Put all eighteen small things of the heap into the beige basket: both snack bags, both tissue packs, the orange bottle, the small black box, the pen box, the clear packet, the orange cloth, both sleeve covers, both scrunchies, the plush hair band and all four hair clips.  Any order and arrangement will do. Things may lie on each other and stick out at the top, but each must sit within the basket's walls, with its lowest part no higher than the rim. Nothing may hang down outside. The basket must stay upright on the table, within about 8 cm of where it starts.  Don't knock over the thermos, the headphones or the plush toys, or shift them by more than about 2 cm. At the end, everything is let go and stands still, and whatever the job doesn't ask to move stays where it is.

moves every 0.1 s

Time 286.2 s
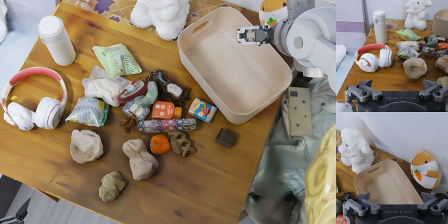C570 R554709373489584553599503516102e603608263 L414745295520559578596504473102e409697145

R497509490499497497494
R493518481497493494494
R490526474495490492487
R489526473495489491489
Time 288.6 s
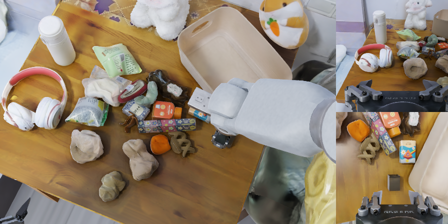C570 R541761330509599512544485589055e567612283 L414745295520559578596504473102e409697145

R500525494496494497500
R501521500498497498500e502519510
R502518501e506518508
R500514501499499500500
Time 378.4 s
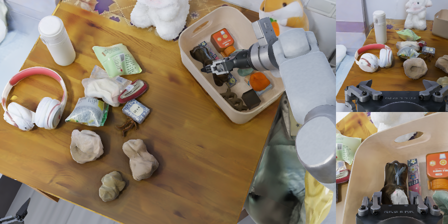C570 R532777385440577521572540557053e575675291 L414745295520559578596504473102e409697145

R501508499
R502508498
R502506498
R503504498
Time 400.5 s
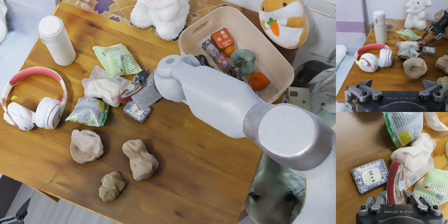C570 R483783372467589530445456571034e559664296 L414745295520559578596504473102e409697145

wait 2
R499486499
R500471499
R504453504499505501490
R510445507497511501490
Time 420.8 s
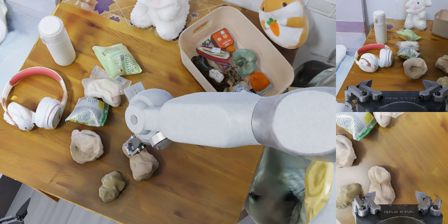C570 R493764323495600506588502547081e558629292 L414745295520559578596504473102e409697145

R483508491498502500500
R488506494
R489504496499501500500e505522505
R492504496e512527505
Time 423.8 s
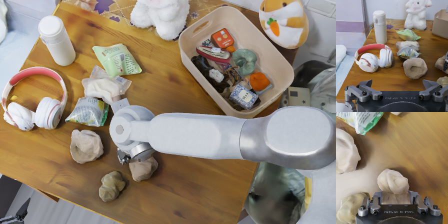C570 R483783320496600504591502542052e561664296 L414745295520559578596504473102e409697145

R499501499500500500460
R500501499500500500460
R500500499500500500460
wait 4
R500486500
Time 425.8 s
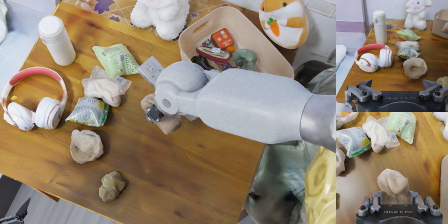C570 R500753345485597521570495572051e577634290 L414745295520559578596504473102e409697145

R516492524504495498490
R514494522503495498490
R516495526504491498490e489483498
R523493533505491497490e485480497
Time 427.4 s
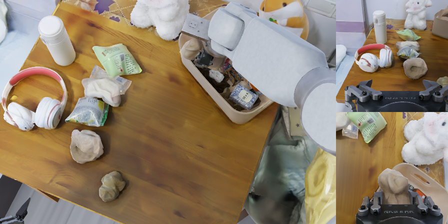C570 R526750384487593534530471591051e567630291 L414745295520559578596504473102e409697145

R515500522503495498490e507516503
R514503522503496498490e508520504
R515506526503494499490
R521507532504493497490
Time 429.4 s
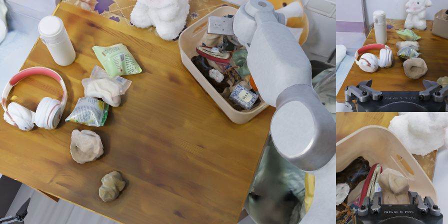C570 R541770406488590541507460591051e563664295 L414745295520559578596504473102e409697145

hold
hold
hold
R500499501501499500517
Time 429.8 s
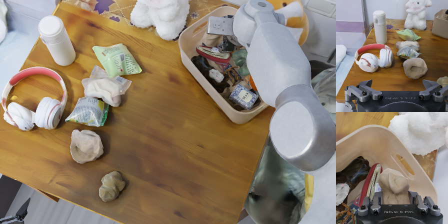C570 R541770406488590541507459591051e563664295 L414745295520559578596504473102e409697145

R499499501501499500517
R500500500500500500515
R502499501500501500506
hold
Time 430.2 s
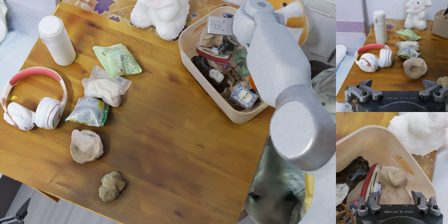C570 R541770407488590541507459591066e563664295 L414745295520559578596504473102e409697145

hold
hold
hold
R503486493
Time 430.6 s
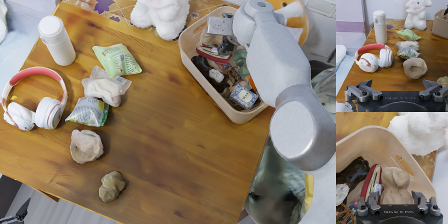C570 R541770406488590541507459591067e565662295 L414745295520559578596504473102e409697145

R505472486
R502458475500503502500
R495455466500505505500
R484469461499505506500
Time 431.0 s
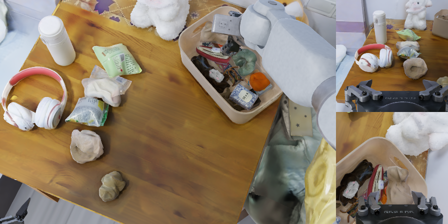C570 R542754397487589543514458590067e577643292 L414745295520559578596504473102e409697145

R480482464499505506500
R476490464498504505500
R484492476499503503500
R482495479500504504506e513496494
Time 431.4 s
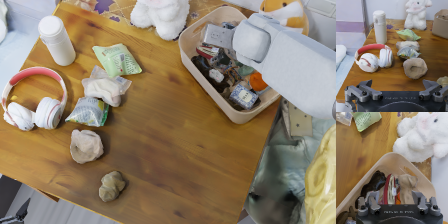C570 R535750386484588544523460589067e584635288 L414745295520559578596504473102e409697145

R479498475499505505506e513498494
R474499469499505506505
R481498478500504504500
R481501478499504504506
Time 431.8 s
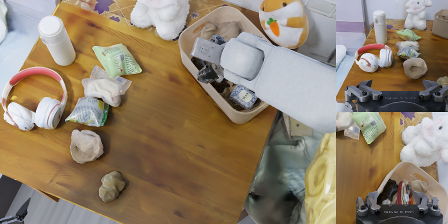C570 R526749377482587545532462587073e588634286 L414745295520559578596504473102e409697145

R478502477499506505505e498493499
R472504471499506506500e495492500
R481503478499503503500
R480504478499503504506
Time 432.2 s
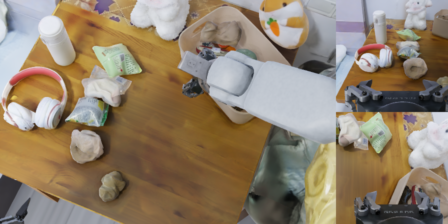C570 R518750368479586546542465584077e588633286 L414745295520559578596504473102e409697145

R476504478500505505506
R471508470498506506500e492499503
R480506478498504504500e489493503
R481505481500503503505
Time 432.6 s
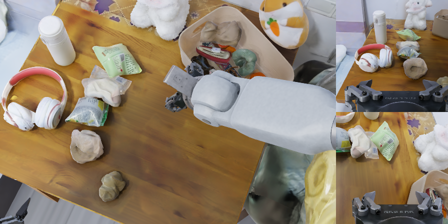C570 R509752360477585547551469580082e586633287 L414745295520559578596504473102e409697145

R478506479500506505505
R470509471498506507500
R478507479498503505500e493505504
R478507480499503504505e492506505
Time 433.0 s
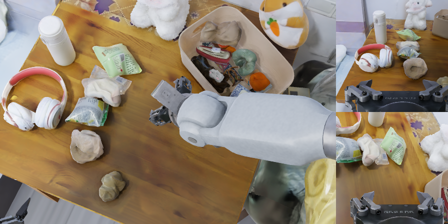C570 R501754353474584548559475577086e585636288 L414745295520559578596504473102e409697145

R477507479500505505505
R469509471498505507500
R478507478498504505500
R478506480499504504506
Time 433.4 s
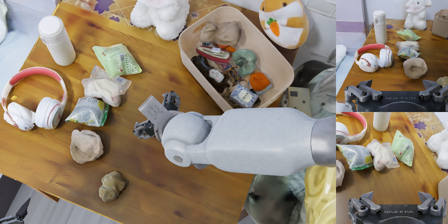C570 R492756345472582549567479572091e583641290 L414745295520559578596504473102e409697145

R475507478499505505506
R468510471498505507500e492527506
R478507479498503505500e496522504
R478508478498503504505
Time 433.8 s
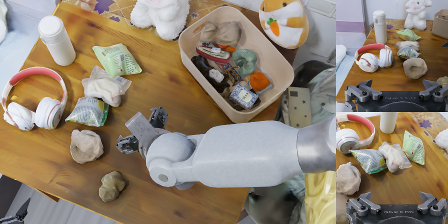C570 R482759337470581551574486566097e580650292 L414745295520559578596504473102e409697145

R475507479499505505505
R468510471498504506500
R479507479499503504500
R479506480499503504500
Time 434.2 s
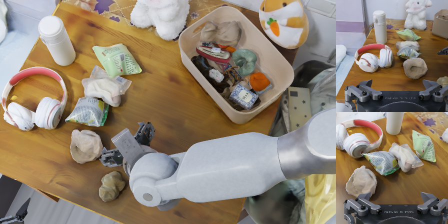C570 R473761329468579552579491561100e574657294 L414745295520559578596504473102e409697145

R475507478499504505500
R470509473498503506500
R478508479498502504500e480509503
R483507485499502503500e480504503
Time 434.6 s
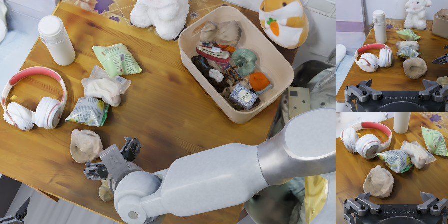C570 R464764321465578553582498557100e567663295 L414745295520559578596504473102e409697145

R485506490500502502500
R486508490499502502500
R489507492
R490504494499501501500
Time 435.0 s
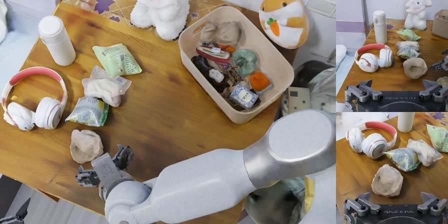C570 R459766318465577553584500555100e562665295 L414745295520559578596504473102e409697145

R492503495
R492503495500501501500
R493503496e489499501
R492503495500501501500e489498501
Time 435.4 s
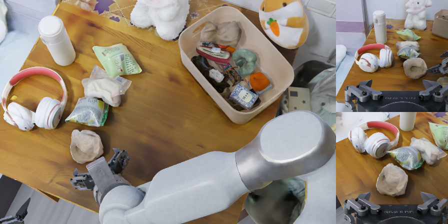C570 R457767316465577553585502553100e560667295 L414745295520559578596504473102e409697145

R494503497
R497502498
R499502499
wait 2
R499503504494501506500
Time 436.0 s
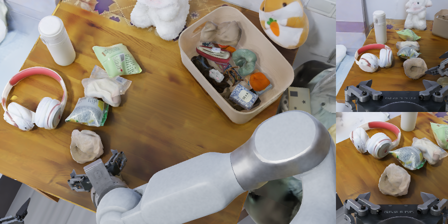C570 R454768315463577552585505553100e558667295 L414745295520559578596504473102e409697145

R498504508488502511500
R498513520488504510500
R492520523491503507500e500506499
R493518516495502504500e491500501
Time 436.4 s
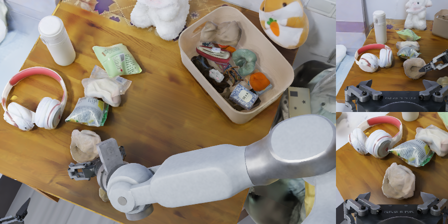C570 R452773320455579541584523548100e564670294 L414745295520559578596504473102e409697145

R494515514
R492516510
R492516508
R493513507e485501501
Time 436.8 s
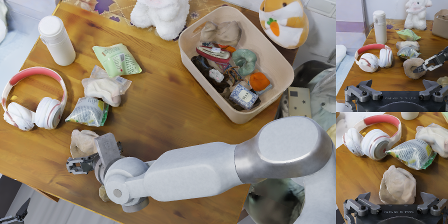C570 R449779324454579541585524548100e560672294 L414745295520559578596504473102e409697145

R494511506e486498501
R496508506
R497506506
R497507503
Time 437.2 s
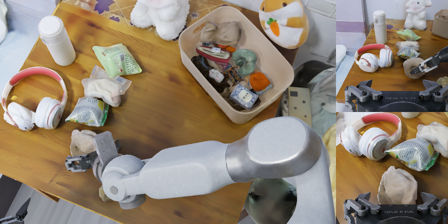C570 R448782326455579541585523548100e556673295 L414745295520559578596504473102e409697145

R496506502
R495506503
R496504502
R498502501500500500460
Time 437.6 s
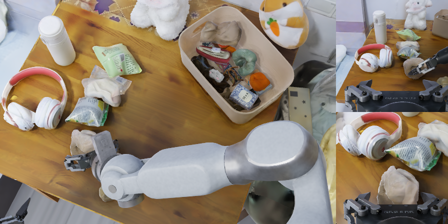C570 R447784327455579541585524548097e556676294 L414745295520559578596504473102e409697145

R498500500500500500460
R498499500500500500460
R499500500500500500460
R499500500500500500460
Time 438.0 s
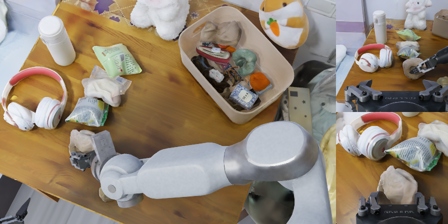C570 R447784327455579541585524548064e556676294 L414745295520559578596504473102e409697145

R499500500500500500460
R499500500500500500460
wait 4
R500485500
R501470500
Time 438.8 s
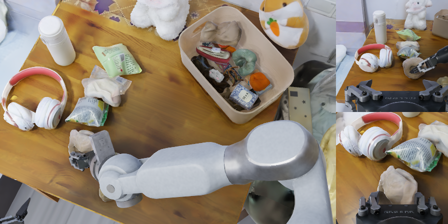C570 R446781327455579541585523548064e557674294 L414745295520559578596504473102e409697145

R509455505500497497490
R520450508500495494490e516449506
R532452516501494493490e523446503
R541460518500493491490
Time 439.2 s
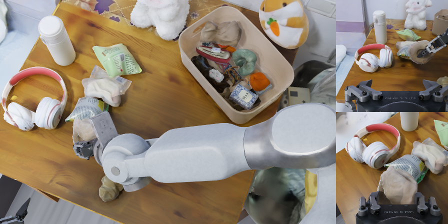C570 R455763329459584537583516554063e563657296 L414745295520559578596504473102e409697145

R542474518499494491490
R536480517500495493490
R535486513500495494490e524485494
R524491510500497496490e519495495
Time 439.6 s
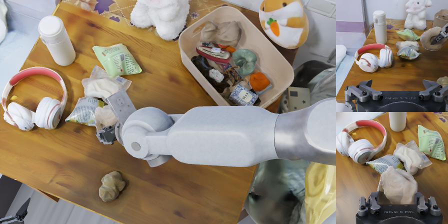C570 R470756335466588533579508560063e572647294 L414745295520559578596504473102e409697145

R522492510499497496490
R527491511499494494490
R537489518500495493490
R526493513500498496490
